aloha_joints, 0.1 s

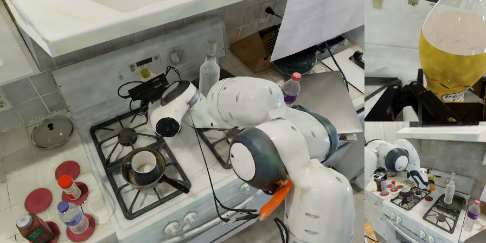R joints -2 33 21 -99 -129 157 -71, 773 220 156, 89 1 -46, 17 -94 29, 62. Camera -4 260 959, 60 -11 -79, -18 -98 0
[-0.043, 0.582, 0.367, -1.731, -2.248, 2.744, -1.234, 0.72]

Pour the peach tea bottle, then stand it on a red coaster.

[-0.025, 0.391, 0.359, -1.980, -2.392, 2.670, -1.242, 0.25]
